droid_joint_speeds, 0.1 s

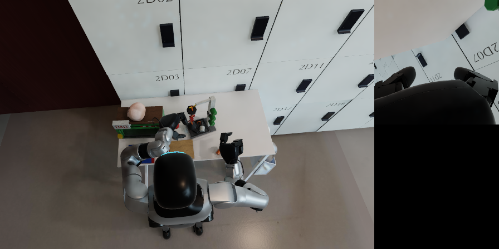R joints 4 -54 49 -7 -83 72 -32, 275 -259 129, 76 -53 -39, 65 57 50, 56, tips -18 50 129, -19 116 126, -50 44 58. L joints -64 24 -49 -30 -7 91 -1, 304 -33 209, -5 -59 -81, 96 -24 12, 42, tips 11 57 124, 13 108 131, 46 41 54. Camera -126 -34 1085, 46 -1 -89, -7 -100 -2

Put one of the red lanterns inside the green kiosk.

[0.00, 0.00, 0.00, 0.00, 0.00, 0.00, 0.00, 0.34, 0.000, 0.000, 0.000, 0.000, 0.000, 0.000, 0.000, 0.000, 0.000, -0.87, 0.16, -0.66, 0.65, -0.27, -0.14, -0.45, 0.49, 0.000, 0.000, 0.000, 0.000, 0.000, 0.000, 0.000, 0.000, 0.000]
